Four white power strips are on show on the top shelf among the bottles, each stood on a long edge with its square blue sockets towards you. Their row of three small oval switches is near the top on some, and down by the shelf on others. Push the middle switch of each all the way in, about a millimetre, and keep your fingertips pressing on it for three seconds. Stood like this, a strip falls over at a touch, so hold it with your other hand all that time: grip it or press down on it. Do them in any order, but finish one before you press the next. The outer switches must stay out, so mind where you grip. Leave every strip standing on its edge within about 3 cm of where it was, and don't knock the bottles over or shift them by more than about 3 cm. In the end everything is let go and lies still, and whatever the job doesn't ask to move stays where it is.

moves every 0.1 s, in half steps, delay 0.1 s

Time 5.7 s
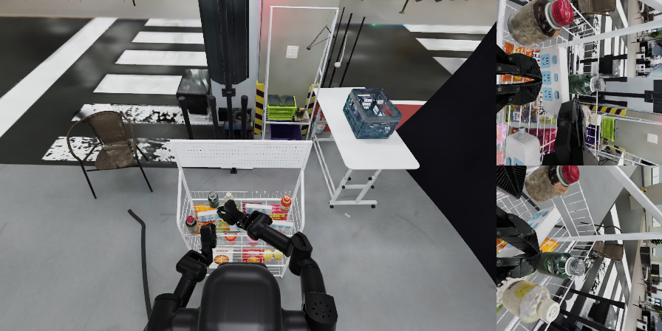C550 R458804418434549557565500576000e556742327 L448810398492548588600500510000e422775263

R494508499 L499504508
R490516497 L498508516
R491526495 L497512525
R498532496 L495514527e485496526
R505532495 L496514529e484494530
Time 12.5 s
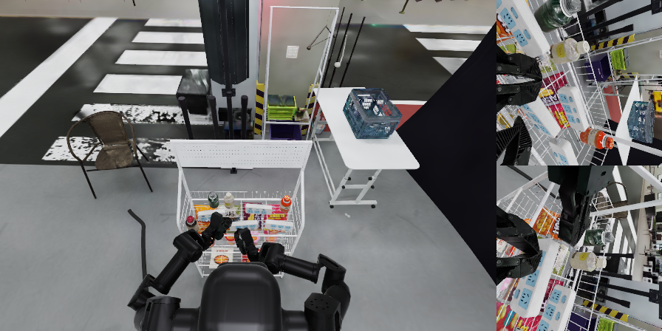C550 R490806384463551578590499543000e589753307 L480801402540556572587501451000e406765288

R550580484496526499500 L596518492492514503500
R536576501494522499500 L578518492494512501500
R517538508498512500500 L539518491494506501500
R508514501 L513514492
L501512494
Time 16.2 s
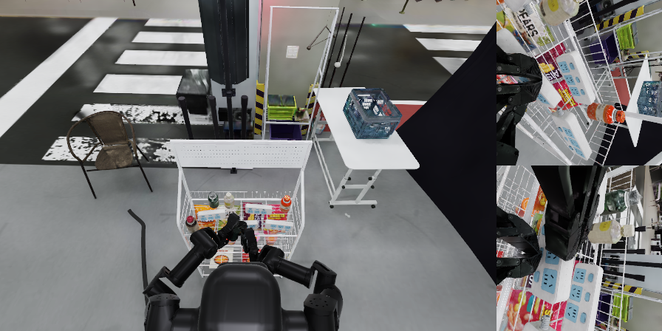C550 R499824394478554581596500527000e582759304 L499809400547561564581499442000e416766296

R499494506 L483546478491500507500
R499494504 L483546478491500507500
R499494504 L483546478491500507500
R499494504 L483546478491500507500
R501494504 L483546478491500507500
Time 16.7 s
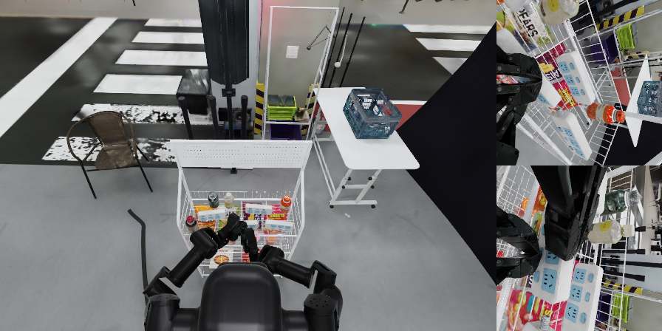C550 R499824395478554581596499527000e582759304 L499809400547561564581499442000e416766296

R501494504 L483546478491500507500
R499494504 L483546478491500507500
R499494504 L483546478491500507500
R501496504 L483546478491500507500
R501496504 L483546478491500507500
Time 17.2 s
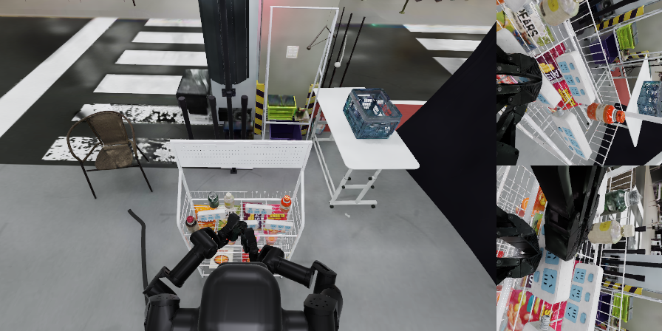C550 R499824395478554581596499527000e582759304 L499809400547561564581499442000e416766296

R499494504 L483546478491500507500
R499494504 L483546478491500507500
R501496504 L483546478491500507500
R501496504 L483546478491500507500
R501496504 L483546478491500507500
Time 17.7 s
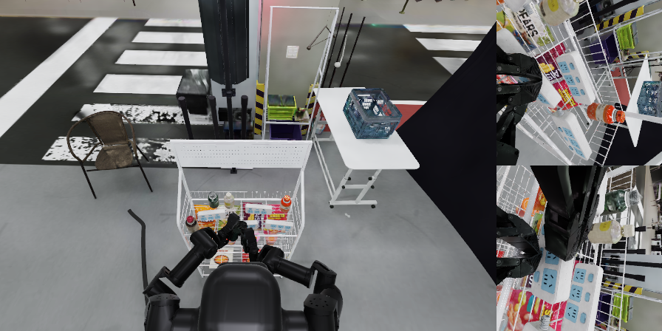C550 R499824395478554581596499527000e582759304 L499809400547561564581499442000e416766296

R501496504 L483546478491500507500
R501496504 L483546478491500507500
R501496504 L483546478491500507500
R501496504 L483546478491500507500
R501496504 L483546478491500507500
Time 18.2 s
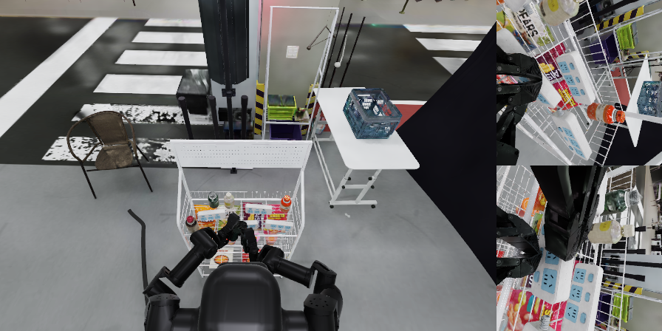C550 R499824395478554581596499527000e582759304 L499809400547561564581499442000e416766296

R501496504 L483546478491500507500
R501496504 L483546478491500507500
R501496504 L483546478491500507500
R501496504 L483546478491500507500
R501496504 L483546478491500507500
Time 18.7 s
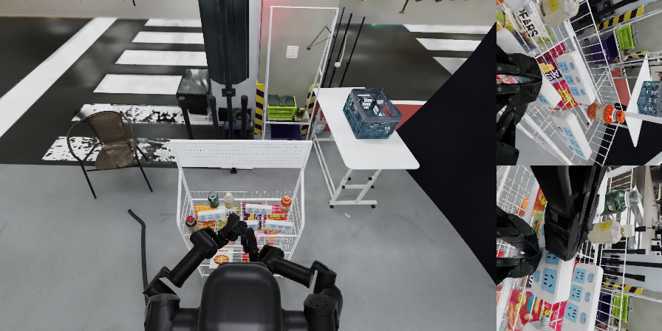C550 R499824395478554581596499527000e582759304 L499809400547561564581499442000e416766296

R501496504 L483546478491500507500
R501496504 L483546478491500507500
R501496504 L483546478491500507500
R501496496 L486538482493500507500
R500496488 L488530487495500505500
R509478479500504500500 L491516493496500502500
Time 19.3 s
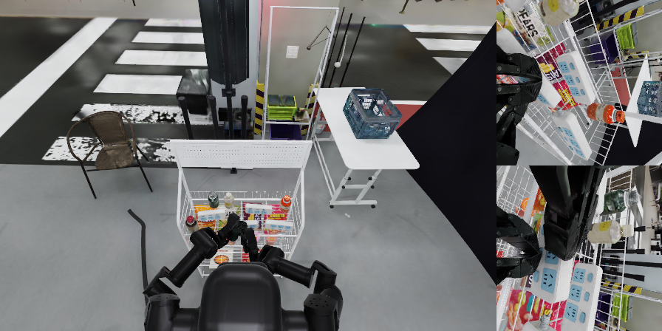C550 R499823395478554581596499527000e582758304 L499809400547561564581499442000e416766296

R517468472498508500500 L496504501500498502500
R519452475500508502500 L497492504
R521446477500510502500 L499478504502500500500
R527446492500512500500 L508470531502510500500
R525446503500512500500 L517468556500520500500
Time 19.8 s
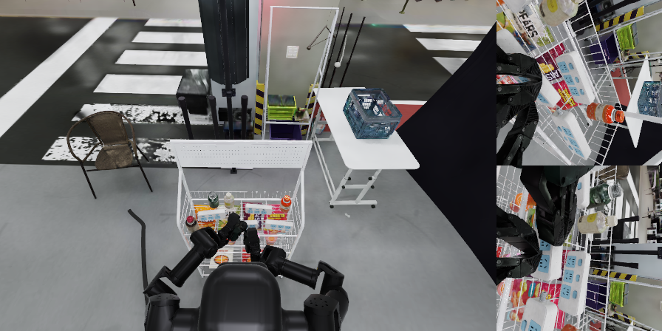C550 R505811391485553584598500518000e588756303 L500808400548561563580499440000e417765298

R527456525500512500500 L519474582499526504500
R527466537500512500500 L525482589499532504500
R528488547500514500500 L526490593499534506500
R525502553500512500500 L520500594497532508500
R520516550500510500500 L517506583497528508500
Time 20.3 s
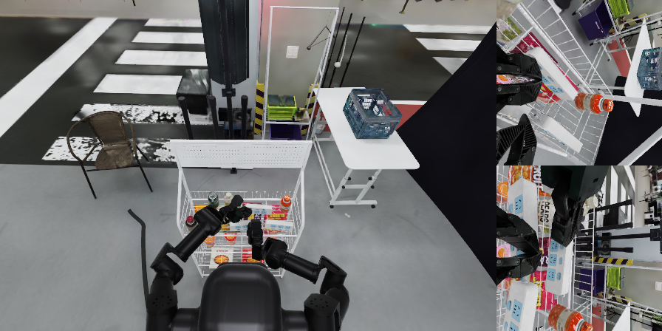C550 R512802400495552585600500506000e588754306 L508803419563563546560499420000e423751318

R518518546500508500500 L507508572499522508500
R509518521 L497510541499510506500
R505508505 L488506518
R498506496 L491504505
R498506496 L496498502
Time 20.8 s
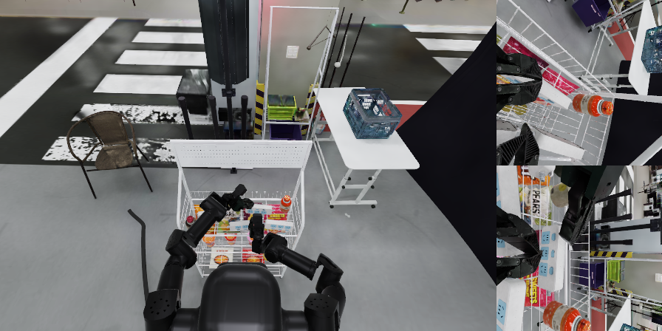C550 R515803408499551586600500501000e585754308 L511804429566566537549499413000e437739330

R498506496
R498506496
R498506496 L496498502
R499506496
R499506496
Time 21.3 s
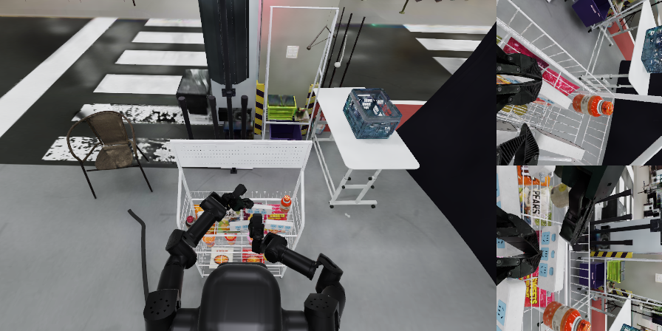C550 R514804408499551586600500501000e585754308 L510804430566566537549500413000e436739330

R499504496
hold
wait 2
R502502512494498499500 L492508499
R503504526490496499500 L484516498
R506500544488496500500 L486526498
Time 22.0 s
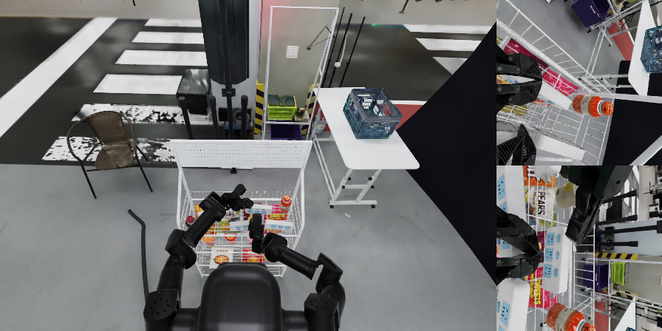C550 R514806408497555584600500503000e584753309 L510804430566566537549500413000e436739330

R506510548484496498500 L494532497
R508518547484494498500 L499530494
R510524545484494498500 L497530490496498501500
R513526537488496498500 L490534487494498503500
R508522533490496499500 L490536483495498505500
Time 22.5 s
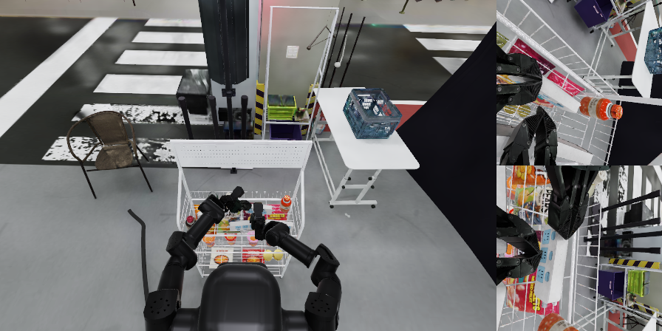C550 R515811417493567574600500509000e580748317 L507810430565566537550500413000e437740329

R507514525494498499500 L488538481493498505500
R507502521 L483544480493498505500e496500501
R502498516 L483548478491498505500
R502496514 L479550476493500509500
R500494512 L481550476491500509500
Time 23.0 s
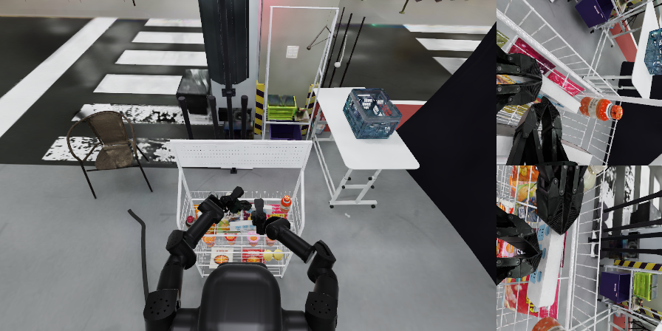C550 R516814422493570571599500510000e577746320 L507810429565566537550499413000e436739329

R501496510 L481550476491498507500
R501496508 L481550476491498507500
R501496506 L481550476493498507500
R501494504 L481550476493498507500
R501494504 L481550476491498507500
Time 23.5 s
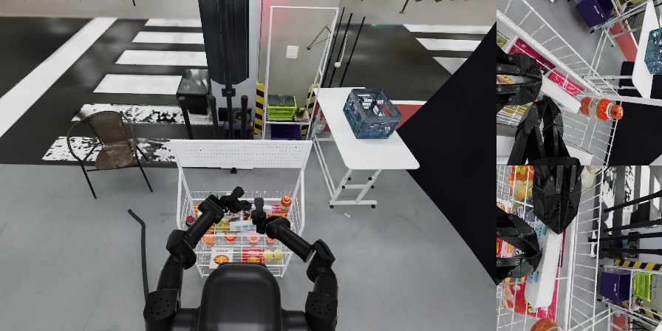C550 R516814423493570571599500511000e576746321 L507810429565566537550499413000e436739330

R501494504 L481550476491498507500
R501496504 L481550476491498507500
R501496504 L481550476491498507500
R501496504 L481550476491498507500
R501496504 L481550476491498507500
R501498504 L481550476491498507500
R500498502 L481550476491498507500
L481550476491498507500
L481550476491498507500
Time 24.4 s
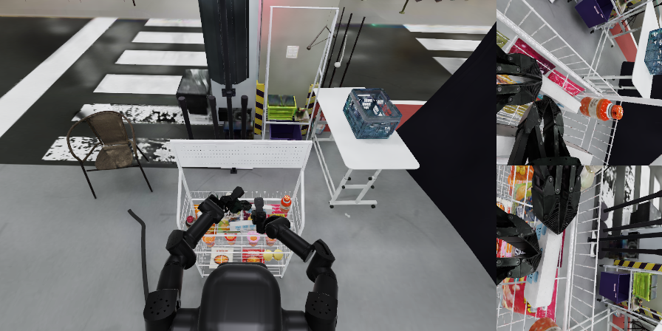C550 R516814423493570571599499511000e576746321 L507810430565566537550499413000e436739329

L481550476491498507500
L481550476491498507500
L481550476491498507500
L481550476491498507500
L481550476491498507500
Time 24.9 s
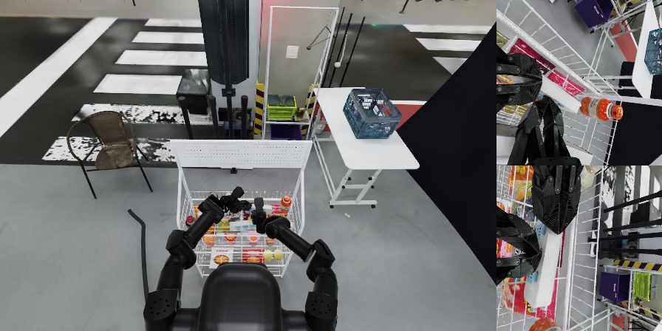C550 R516814423493570571599499511000e576746321 L507810430565566537550499413000e436739329

L481550476491498507500
L481550476491498507500
L481550476491498507500
L481550476491498507500
L481550476491498507500
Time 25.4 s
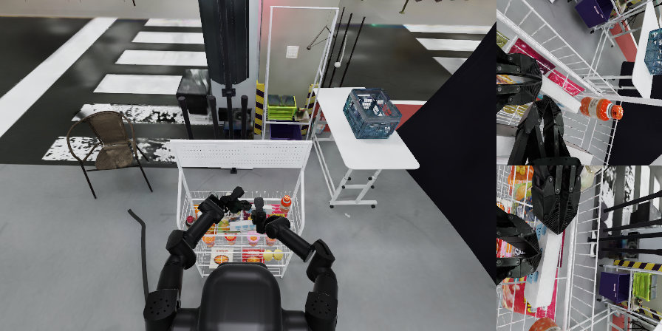C550 R516814423493570571599499511000e576746321 L507810430565566537550499413000e436739329

L481550476491498507500
L481550476491498507500
L481550476491498507500
L481550476491498507500
L481550476491498507500
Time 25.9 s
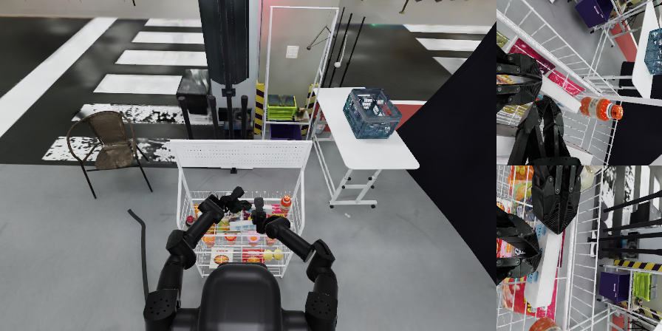C550 R516814423493570571599499511000e576746321 L507810430565566537550499413000e436739329

L481550476491498507500
L481550476491498507500
L481550476491498507500
L481550476491498507500
L481550476491498507500
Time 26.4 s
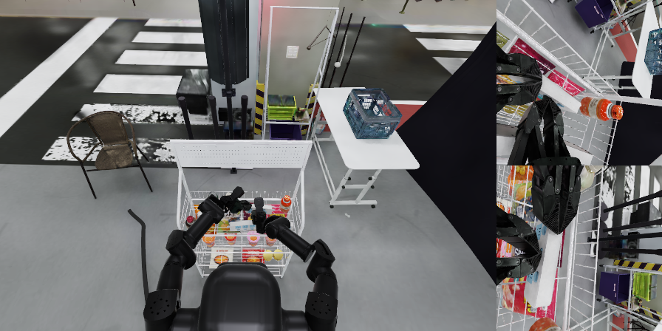C550 R516814423493570571599499511000e576746321 L507810430565566537550499413000e436739329

L481550476491498507500
L481550476491498507500
L481550476491498507500
L481550476491498507500
L481550476491498507500
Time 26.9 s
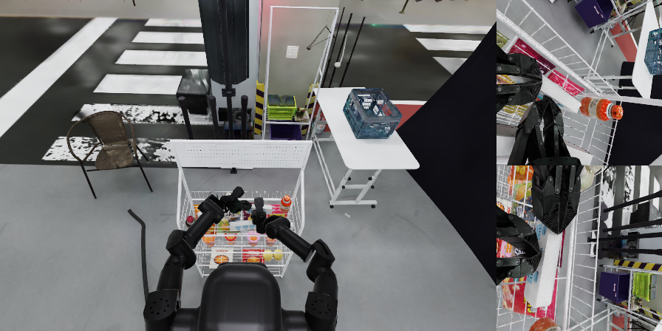C550 R516814423493570571599499511000e576746321 L507810430565566537550500413000e436739329

L481550476491498507500
R499498494 L485540480493500505500
R498498486 L490532483495500505500
R495484474 L497518490496500502500
R489474463500500500500 L504504498500500500500
R490464453504500501500 L506492499
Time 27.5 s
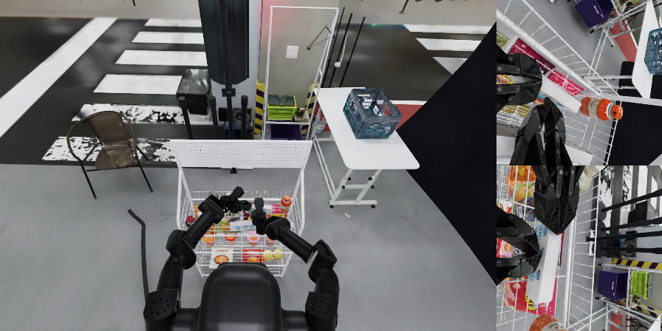C550 R516810421494568573600499510000e579746319 L507810430565566537550499413000e436739329

R496466440 L508478501502502500500
R511474428502502502500 L522468495504500498500
R516474423506502501500 L534470486503496496500
R527490414504502501500 L556478469503496494500
R533496413504502501500 L565484459501496494500
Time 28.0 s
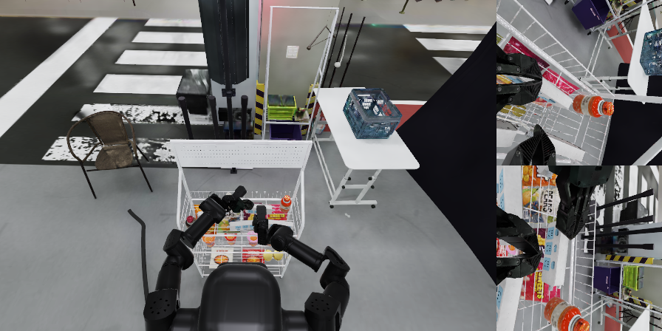C550 R520801406496564577600499506000e591747311 L512805428565565540551501414000e434741329

R543508414504502501500 L575486452501494492500e496522484
R545518414504502501500 L579488452503494492500
R551534423504502499500 L580498445503494496500
R550544431504502499500 L583500441503492494500
R553556445502504500500 L587498441503494492500
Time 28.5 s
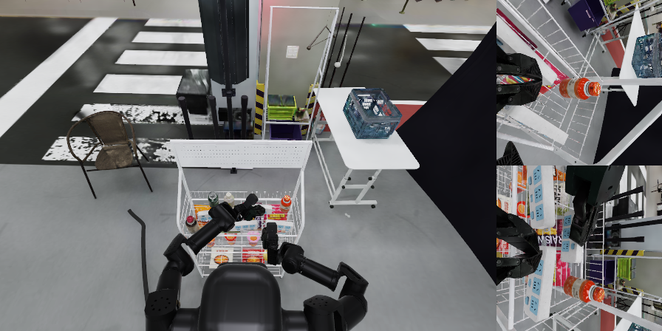C550 R533802389498558582600499503000e605748296 L529802417565560547558501418000e434747324

R553564457500504500500 L581504443501494492500
R553568475502504500500 L572506450501494494500
R552570483 L566508451501494494500e526518485
R545564490500502498500 L553510461501494496500e519510492
R538554497 L546512466502496498500
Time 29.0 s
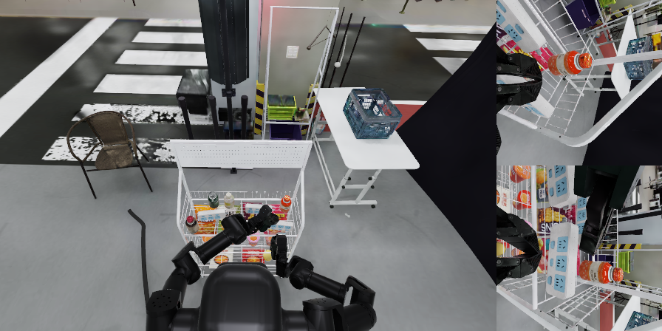C550 R545815383500554584600500500000e610748286 L547802406565555552563500422000e441754319

R520538495 L526508481
R507520493 L509506489
R499510492
R499510492
R499510492
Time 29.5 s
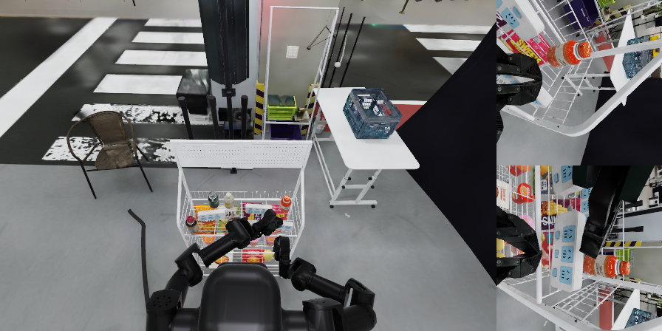C550 R549820384501554584600499499000e610748285 L551803403565554553564500423000e443755318

R499510492
R499508494
R499506496
R500504498
hold
hold
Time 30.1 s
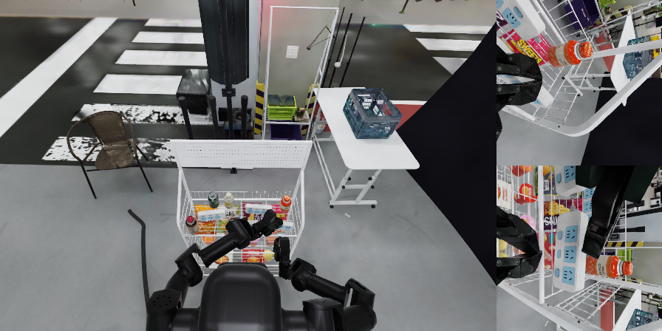C550 R549821383501554584600499499000e609749285 L551804402565554554564500423000e443755318

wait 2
R501500504 L496504499
R501502510 L492508497
R502502518 L487512496
R503498526 L489510495
R504498530 L493518495e489492507
R504498532 L499524496e495492509
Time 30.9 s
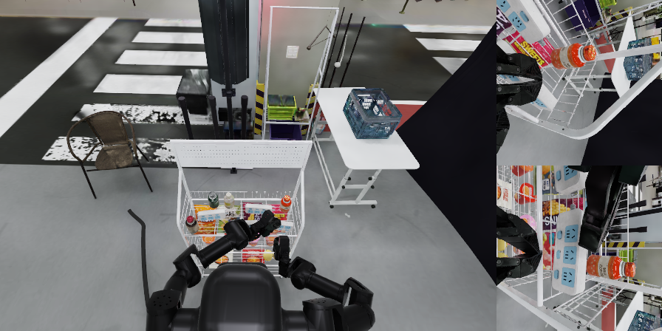C550 R549822385501555583600499500000e608749286 L549805402565554554564499423000e441756317

R506500530 L494528499499502504500
R506500530502502500500 L493526495
R506500530 L493526493497500504500
R506500528 L486534488495500507500
R507496523 L484540486493500507500
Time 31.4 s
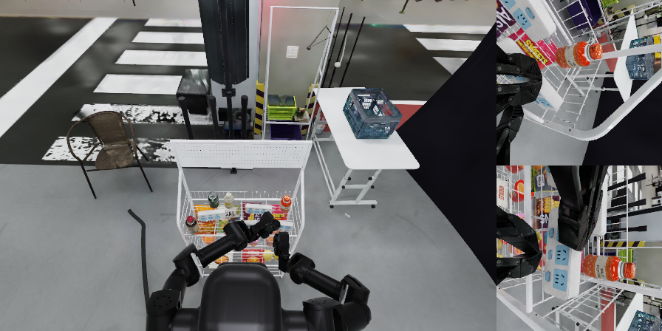C550 R549824391501555584600499499000e606750289 L548809402565555553564499423000e440755318

R505494520 L480548482493500507500
R502494518 L480550482491500509500e493494505
R502494516 L477554481491500509500e493494507
R502494514 L477552481493502511500
R502494514 L477552481493500511500
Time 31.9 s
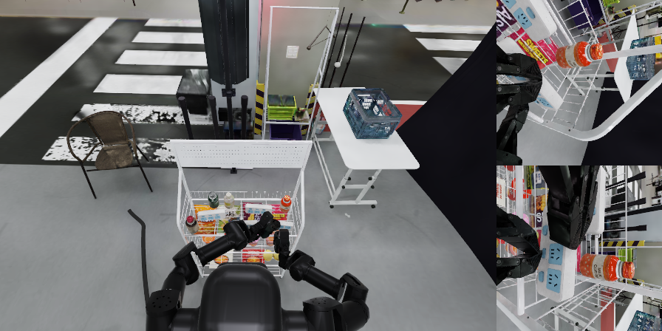C550 R550824395501555584600499499000e605751290 L548809402565555553564498423000e440754319

R501494510 L477552481493500511500
R503494506 L477552481493500511500
R503494506 L477552481493500511500
R503494506 L477552481493500511500
R503494506 L477552481493500509500
R503494506 L477552481493500509500
R502496504 L477552481493500509500
R500496502 L477552481493502511500
